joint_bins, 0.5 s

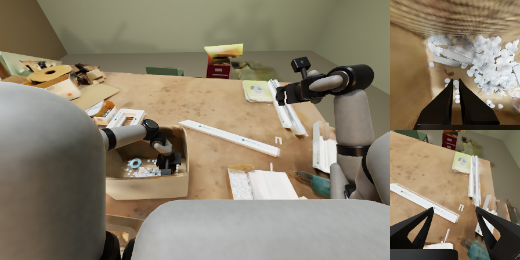R joints -8 30 18 -136 47 89 19, 553 -309 345, 75 -13 -65, 2 -98 21, 89. L joints -42 39 -64 -77 -54 -54 -54, 393 165 36, -22 -3 -98, -5 100 -2, 11. Torso joints 707. Base. Camera 62 58 659, 70 0 -72, 0 -100 0

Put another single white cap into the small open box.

128 128 128 128 128 128 128 253 79 163 112 87 196 128 94 16 128 128 128 128
